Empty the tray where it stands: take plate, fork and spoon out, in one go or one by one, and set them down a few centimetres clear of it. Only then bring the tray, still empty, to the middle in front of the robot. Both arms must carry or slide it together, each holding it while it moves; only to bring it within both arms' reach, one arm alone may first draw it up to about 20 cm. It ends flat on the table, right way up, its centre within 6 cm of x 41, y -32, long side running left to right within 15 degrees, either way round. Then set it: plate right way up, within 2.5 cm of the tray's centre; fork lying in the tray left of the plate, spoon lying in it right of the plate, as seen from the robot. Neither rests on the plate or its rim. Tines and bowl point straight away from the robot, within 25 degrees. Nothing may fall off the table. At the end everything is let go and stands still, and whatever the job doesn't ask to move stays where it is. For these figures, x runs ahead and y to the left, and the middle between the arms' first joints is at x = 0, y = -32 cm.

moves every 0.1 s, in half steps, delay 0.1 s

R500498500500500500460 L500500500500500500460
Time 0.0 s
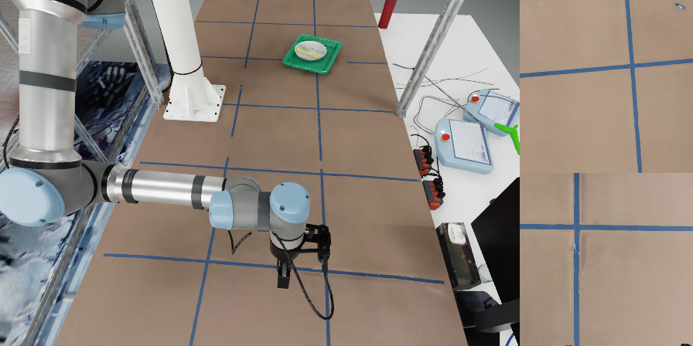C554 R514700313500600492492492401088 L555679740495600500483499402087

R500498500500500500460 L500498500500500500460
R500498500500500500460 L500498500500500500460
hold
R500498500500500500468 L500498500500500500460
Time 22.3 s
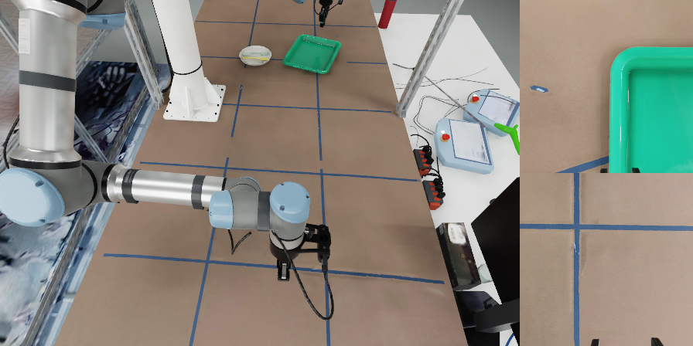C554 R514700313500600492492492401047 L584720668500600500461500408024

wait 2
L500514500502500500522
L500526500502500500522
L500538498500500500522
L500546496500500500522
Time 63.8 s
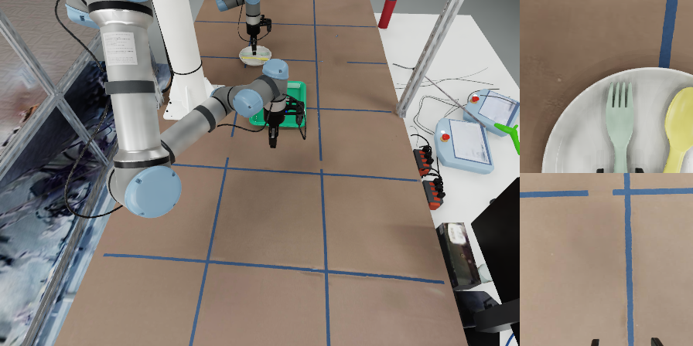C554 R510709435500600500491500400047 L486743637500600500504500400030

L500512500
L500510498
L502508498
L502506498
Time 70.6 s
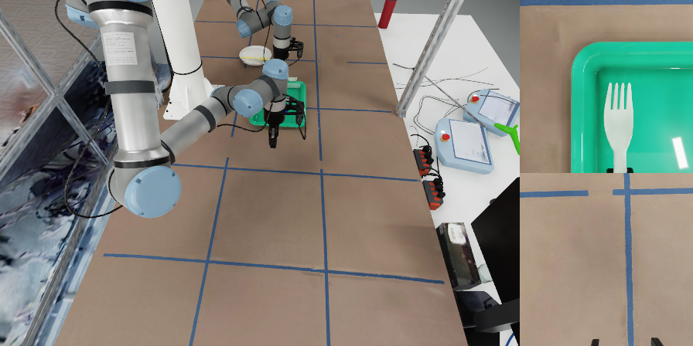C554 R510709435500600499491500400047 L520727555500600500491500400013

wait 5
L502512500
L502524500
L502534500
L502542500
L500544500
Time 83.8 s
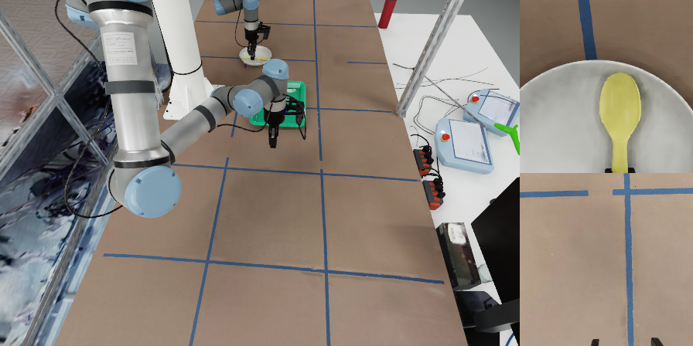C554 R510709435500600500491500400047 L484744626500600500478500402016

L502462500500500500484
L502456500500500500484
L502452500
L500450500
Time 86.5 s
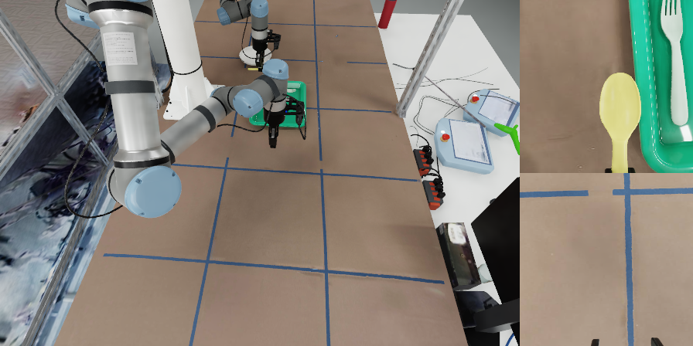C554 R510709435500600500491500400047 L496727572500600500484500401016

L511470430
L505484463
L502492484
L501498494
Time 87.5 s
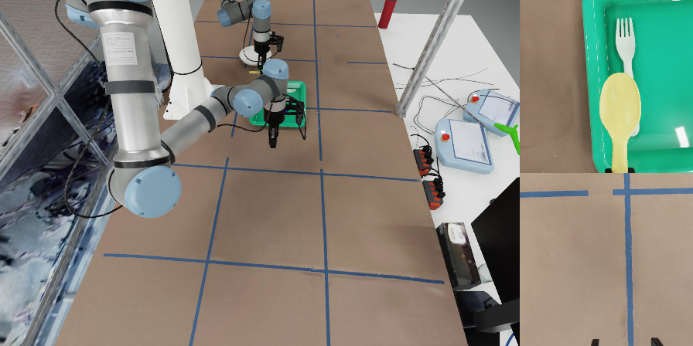C554 R510709435500600500491500400047 L498724563500600500484500401016

L535546375
L547554329500494500490
L552556290500494500490
L555548265500492500490
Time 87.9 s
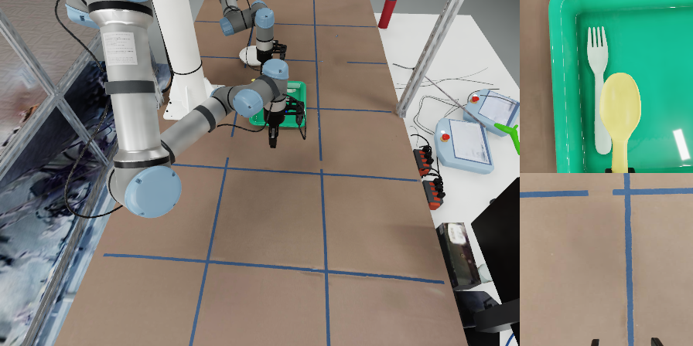C554 R510709435500600500491500400047 L503730547500600500487500401016

L554534253500492500490
L548518258500492500490
L541504277500494500490
L533494310
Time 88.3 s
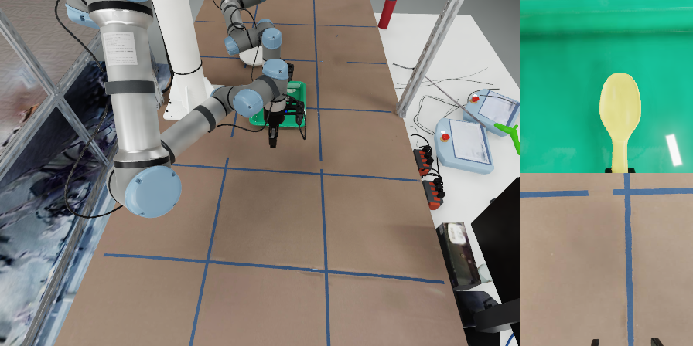C554 R510709435500600500491500400047 L508734521500600500490500401016

L523490358
L515490407
L507492447
L502496471
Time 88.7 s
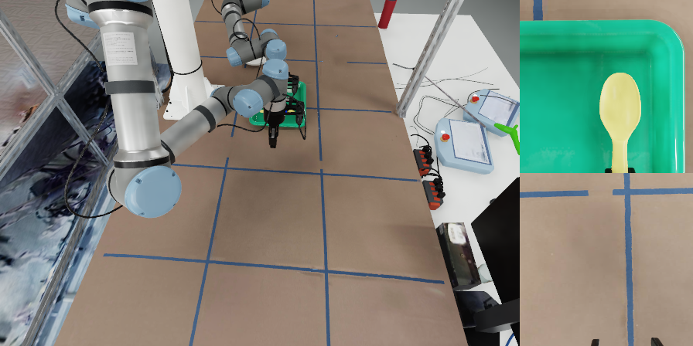C554 R510709435500600500491500400047 L512733502500600500491500400016

L500498486
L501498492
L500498496
hold
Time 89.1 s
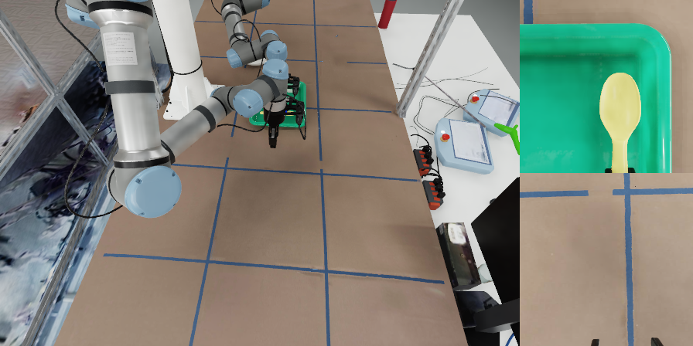C554 R510709435500600500491500400047 L512733500500600500491500400016

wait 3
L500510500
L500518500
L500524500
L498530502
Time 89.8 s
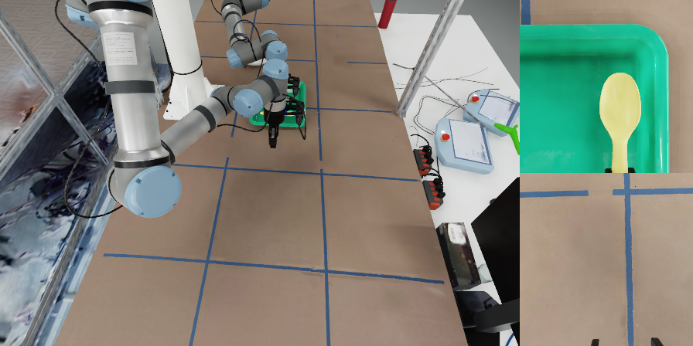C554 R510709435500600500491500400047 L512734500500600500491500400016

L498530502
L498528502
L498528502
L498526502
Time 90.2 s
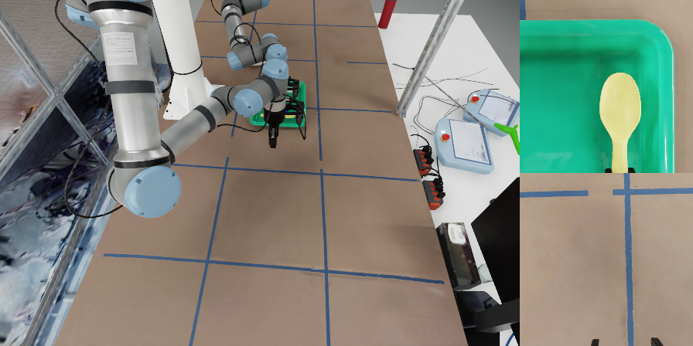C554 R510709435500600500491500400047 L512737500500600500491500400016

L498524500
L498520500
L498518500
L498516500
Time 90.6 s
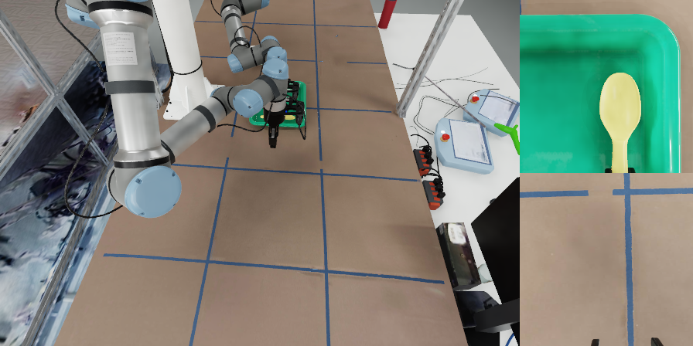C554 R510709435500600500491500400047 L512739500500600500491500400016

L498514500
L498514500
L498512500
L498512500
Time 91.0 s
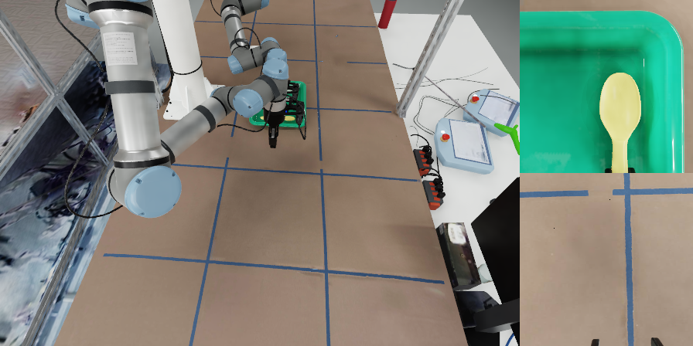C554 R510709435500600500491500400047 L512741500500600500491500400016

L498512500
L498510500
L498510500
L498510500
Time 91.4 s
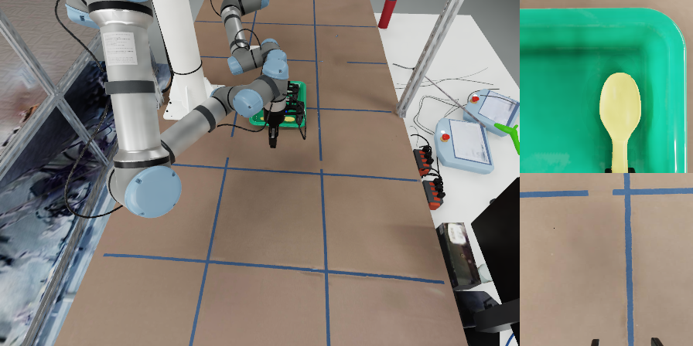C554 R510709435500600500491500400047 L512742500500600500491500400016

L498510500
L500510500
L500510500
L498510500
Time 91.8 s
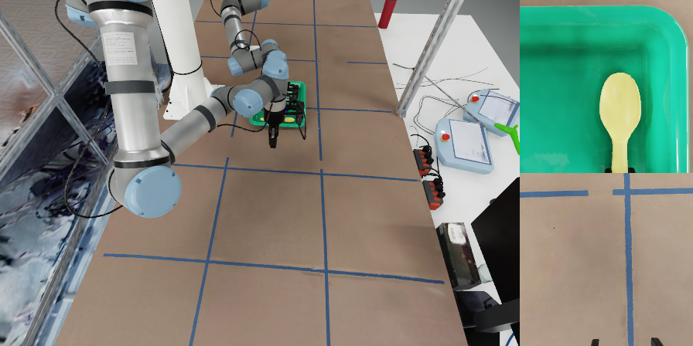C554 R510709435500600500491500400047 L512743500500600500491500400016

L498510500
L498508500
L498506500
hold
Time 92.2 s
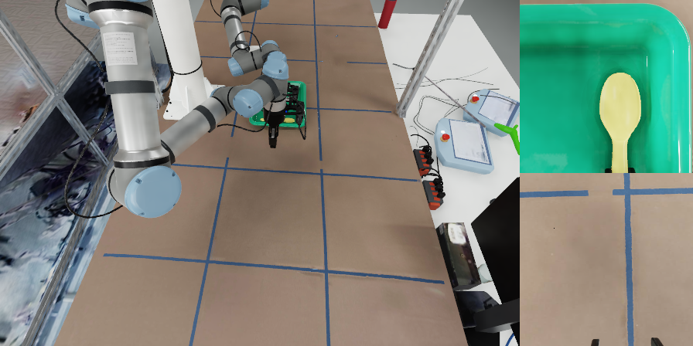C554 R510709435500600500491500400047 L512744500500600500491500400016

hold
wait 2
L498500500500498500514
L498498500500498500507
L498486500500498500507
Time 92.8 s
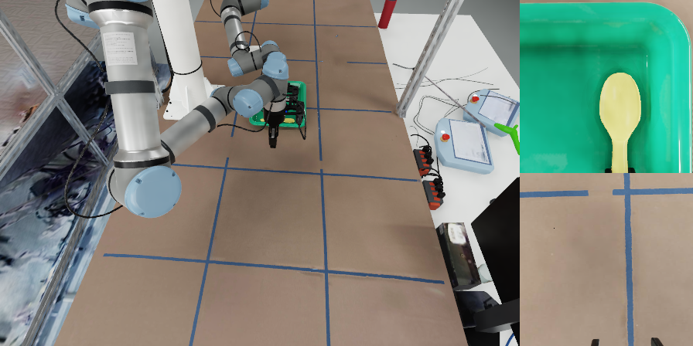C554 R510709435500600499491500400047 L512744500500600500491500400016

L500474502500498500507
L500462502500500500507
L502456502
L504452503
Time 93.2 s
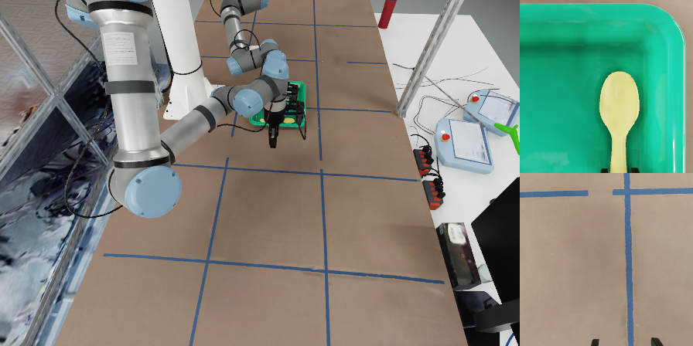C554 R510709435500600499491500400047 L511742500500600500492500400023

L506450503
L506460503
L505460505
L505458505
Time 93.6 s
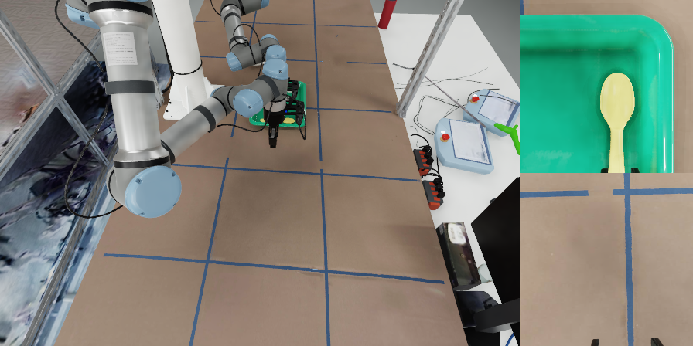C554 R510709435500600499491500400047 L511736499500600500492500400023

L505454505
L504452503
L506450503
L506450503
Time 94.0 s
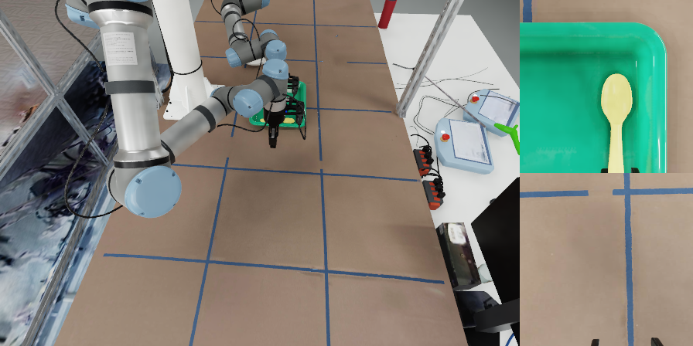C554 R510709435500600499491500400047 L511731500500600500491500400023

L506458503
L506468503
L504480501
L504486501
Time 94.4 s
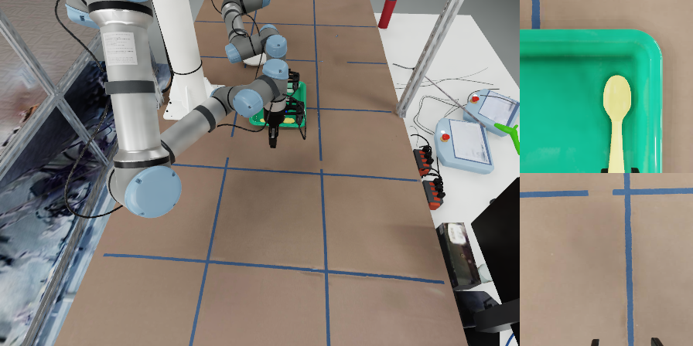C554 R510709435500600499491500400047 L511727500500600500492500400023

L504492501
L504494501
L504496501
L504498501
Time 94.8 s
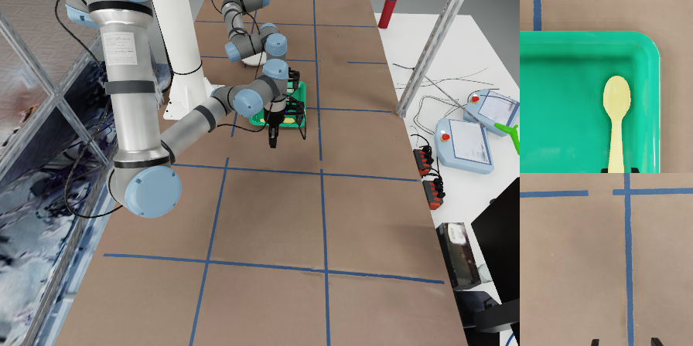C554 R510709435500600499491500400047 L512726500500600500492500400023

hold
hold
hold
hold
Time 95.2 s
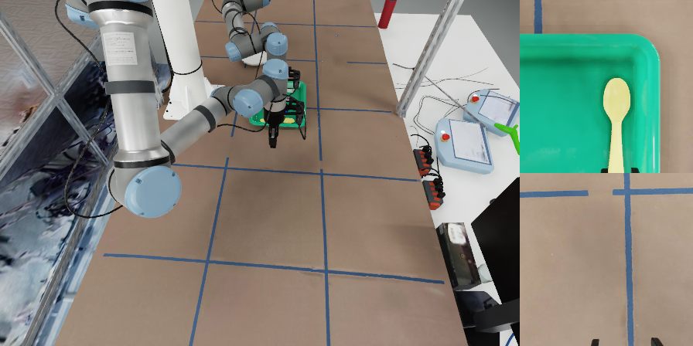C554 R510709435500600499491500400047 L512725500500600500491500400023

hold
L501504506
L507508521500504502500
L516516548500510504500
L528522581501518506500
L541530616503526510500
L549534651503534512500
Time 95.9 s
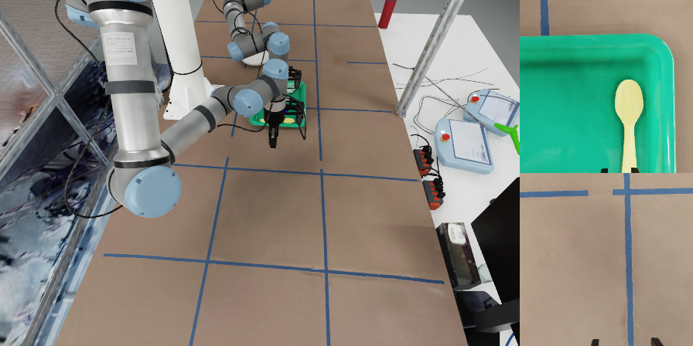C554 R510709435500600499491500400047 L514728507498600501487501401023

L555536685502542514500
L557534715500548516500
L556528741498552518500
L551520762494556519500
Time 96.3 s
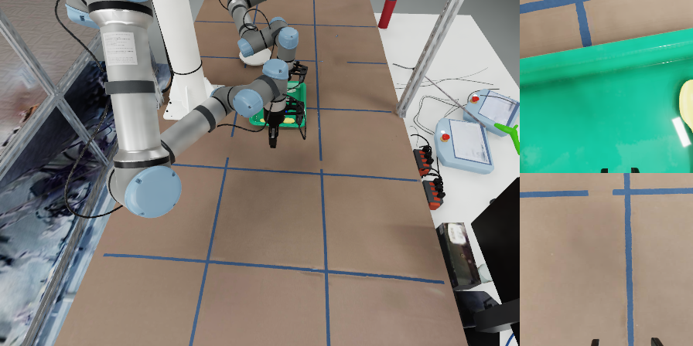C554 R510709435500600499491500400047 L520732526493600502472501404023

L535510703496544515500
L529500714494546517500
L520490725490548517500
L511478751486552520500
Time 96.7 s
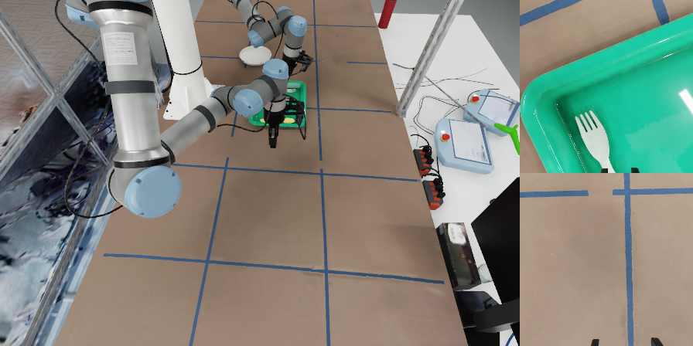C554 R510709435500600499491500400047 L526734554487599503453496412023

L505480699488542516500
L496468706486544516500
L484458710482546516500
L474444725478550517500
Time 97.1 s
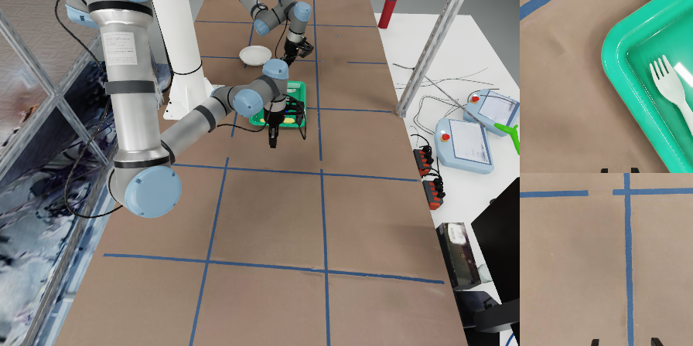C554 R510709435500600499491500400047 L526731585479598501436487425023

L460432731476552517500
L449424722472552516500
L441418705471548514500
L434416684471546512500
